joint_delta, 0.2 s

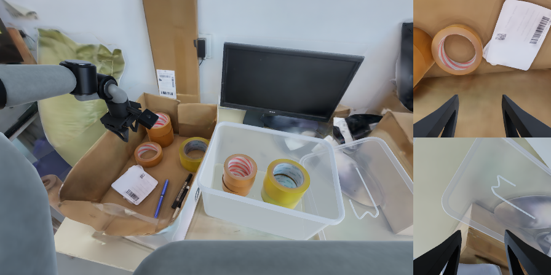R joints -91 109 -92 -115 -11 -30 -68, 266 -392 287, 0 0 -100, 89 46 0, 44. L joints -66 57 -71 -85 -10 -2 -67, 514 299 174, 1 1 -100, -93 35 -1, 44. Torso joints 640. Base. Camera 64 58 620, 70 0 -72, 0 -100 0

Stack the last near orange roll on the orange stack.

R500500500500500500500501 L548467500537473495534501 B500500500
